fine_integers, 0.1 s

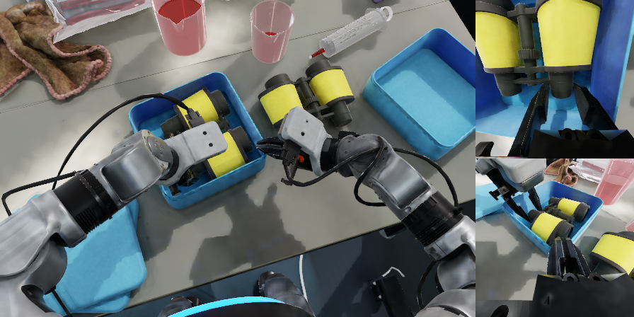R 330 -107 68, 51 73 -46, 83 -56 2, 0. L 335 17 28, 20 -29 -94, -96 -23 -13, 34. Camera 87 -9 667, 36 -8 -93, -23 -97 0
33043,-10721,6797,-20693,-11067,-12653,0,33542,1690,2832,23329,-18782,5228,3352

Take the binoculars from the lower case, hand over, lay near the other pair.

32548,-10733,5826,-20905,-10978,-12206,0,33495,2413,5401,23359,-18741,5256,0
